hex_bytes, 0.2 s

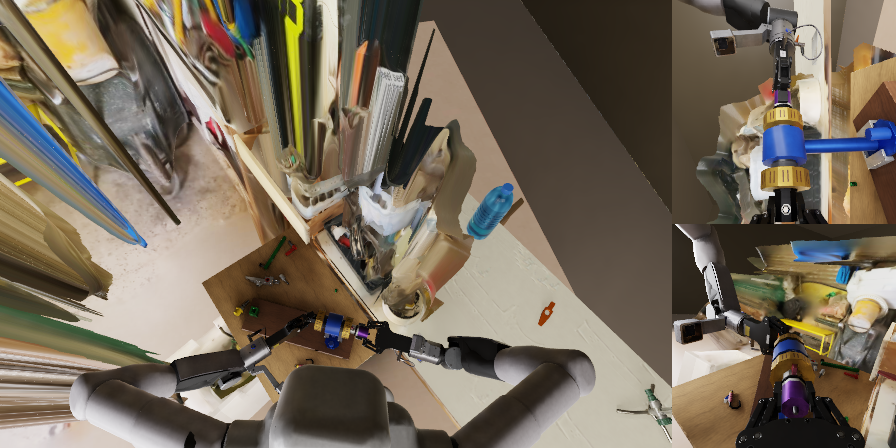R 82 1103 248, -96 -2 27, 27 -12 96, 27. L -62 1102 286, 84 1 55, -1 100 0, 24. Camera 1202, 1 88 47, 100 -1 0

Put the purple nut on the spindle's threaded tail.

8068038077FC7EAA3EFFF80080080080A802802FFF
